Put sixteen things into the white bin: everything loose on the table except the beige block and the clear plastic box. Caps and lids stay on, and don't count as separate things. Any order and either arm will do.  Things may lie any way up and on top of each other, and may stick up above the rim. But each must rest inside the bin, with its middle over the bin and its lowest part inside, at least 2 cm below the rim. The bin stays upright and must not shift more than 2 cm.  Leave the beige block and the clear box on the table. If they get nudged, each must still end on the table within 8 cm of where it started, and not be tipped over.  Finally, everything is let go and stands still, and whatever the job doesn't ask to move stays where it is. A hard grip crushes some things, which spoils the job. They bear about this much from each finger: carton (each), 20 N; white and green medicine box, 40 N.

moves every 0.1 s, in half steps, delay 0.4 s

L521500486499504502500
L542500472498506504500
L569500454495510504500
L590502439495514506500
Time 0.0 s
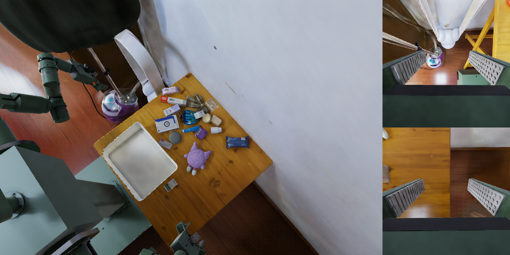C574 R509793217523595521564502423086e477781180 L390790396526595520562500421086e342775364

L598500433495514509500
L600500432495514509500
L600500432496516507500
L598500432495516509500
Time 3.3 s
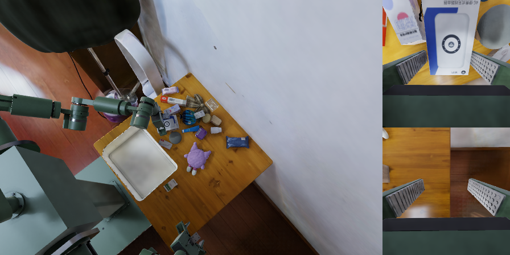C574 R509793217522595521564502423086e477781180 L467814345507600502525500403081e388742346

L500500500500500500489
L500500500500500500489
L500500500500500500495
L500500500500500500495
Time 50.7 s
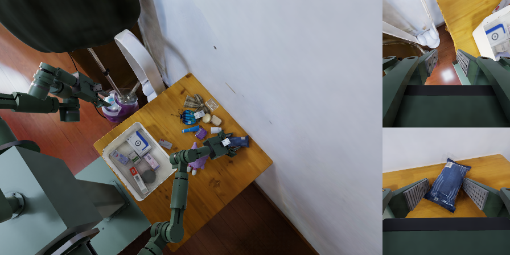C574 R562812323566567534545500411070e486753221 L405775364525597507525500403042e366762361

R500500500500500500495
R500488500500500500506
R500474500
R502462501500498500506e500500500
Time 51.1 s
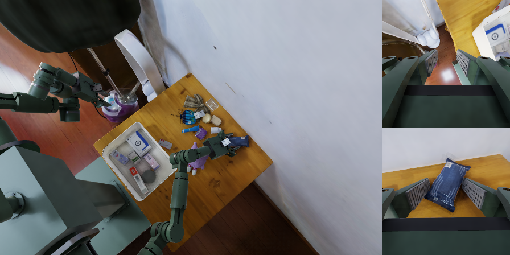C574 R562812323566567534545500411068e486753221 L405775364525597507525500403042e366762361

R502454501e500500500
R497464501
R499472502
R502486501
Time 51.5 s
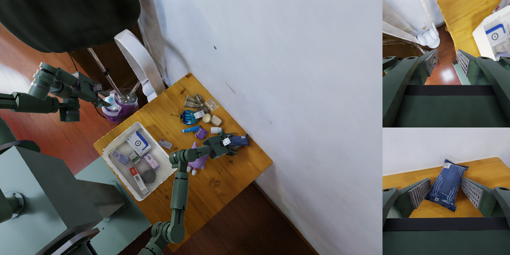C574 R562808323566567534545500411065e487753221 L405775364525597507525500403042e366762361

R502496501
hold
hold
R476492499498492499500
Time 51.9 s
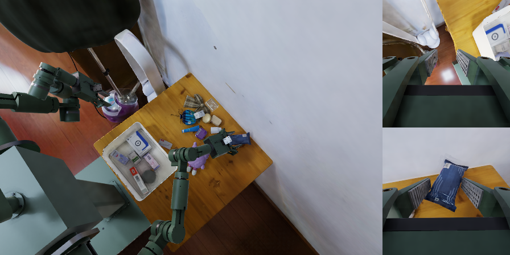C574 R562801323566567534546500411064e487752221 L405775364525597507525500403042e366762361

R452486498498484499500
R421482495498472499500
R394476492496462498500
R386476490496460498500
R385474492496458498500
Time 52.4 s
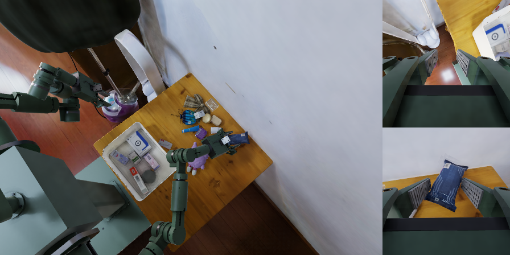C574 R556799323564567538551499414064e488755217 L405775364525597507525500403042e366762361

R385472492496458498500
R383472491496460498500e492524471
R383472491496458498500e490520479
R382472493496458498500
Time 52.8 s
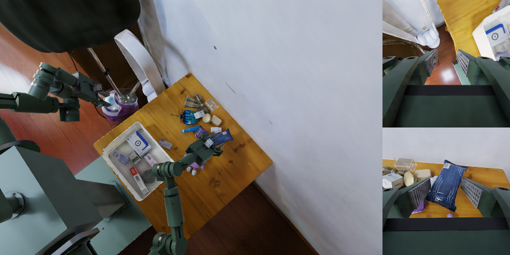C574 R531793322550568554576496435064e489763206 L405775364525597507525500403042e366762361

R385470492497460496500
R383470491499458497500
R383472491499458497500
R383470491498460495500e531472505
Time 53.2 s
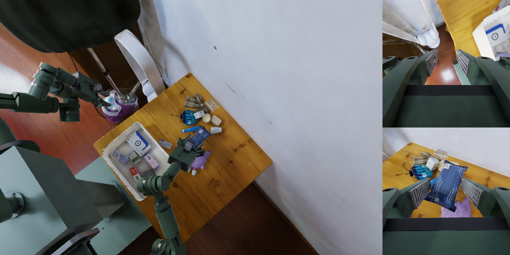C574 R504787320532569565593493463064e489766201 L405775364525597507525500403042e366762361

R382470493498460495500e540460509
R387470491498458495500
R385476492500458496500
R380484492500458496500e521464520
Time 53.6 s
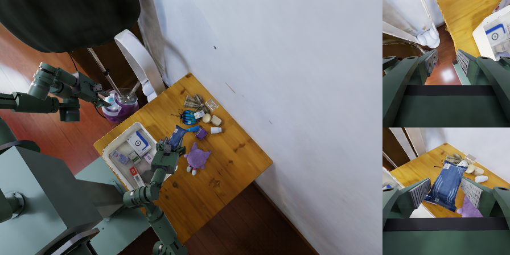C574 R481781318513569571599490491064e490766200 L405775364525597507525500403042e366762361

R392522491500462496500e523472503
R409558493501466494500
R443578493499478497500
R475584496500492500500e507510470
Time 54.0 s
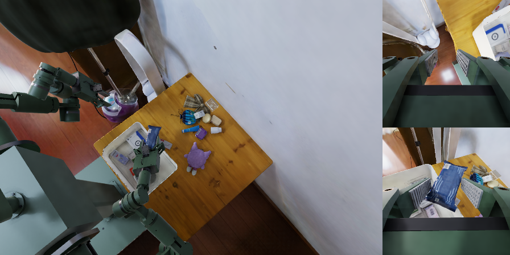C574 R450776316489570571595487528063e495760203 L405775364525597507525500403042e366762361

R490568497e518494478
R502552496
R501538498
R501530498e517484498
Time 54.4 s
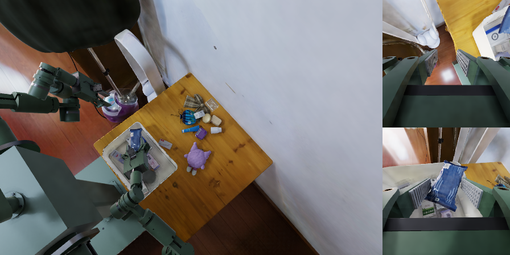C574 R437788316479569569589484544063e496760201 L405775364525597507525500403042e366762361

R500516500498500499516e529466506
R504504500498500499516
R502498501500500500512
Re508490502
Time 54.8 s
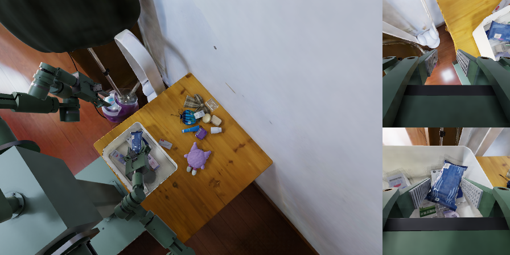C574 R436800315478569569588484544063e498759198 L405775364525597507525500403042e366762361

Re508490502
hold
hold
hold
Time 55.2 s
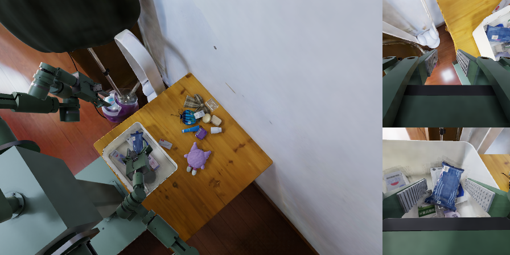C574 R436800315479570568588484544077e501756198 L405775364525597507525500403042e366762361

R506482492498502499500 L522502484497498501500
R515464483497506501500 L543506468492494503500
R541456460491518500500 L570508446488492505500
R563454436485528499500e519478494 L593510429486490506500e534476482
R569460428485530499500 L599512425486488506487e535472484
R573470423484532501500 L599512425486490506487
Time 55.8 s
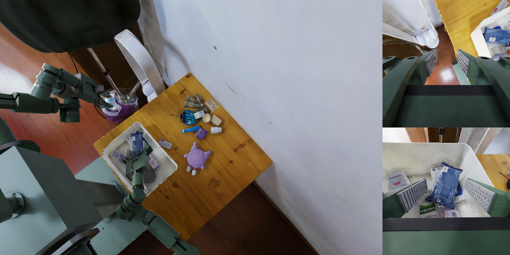C574 R437797314480571568589484543077e503754199 L408775362524597505526498404042e368761360

R576472422483532502500e497514485 L600510424486490506476
R577474421483532502500e489526487 L600510424486490506488
R571478420484532505500 L600510424485490503478
R574476421484532505500 L601510426485490503487
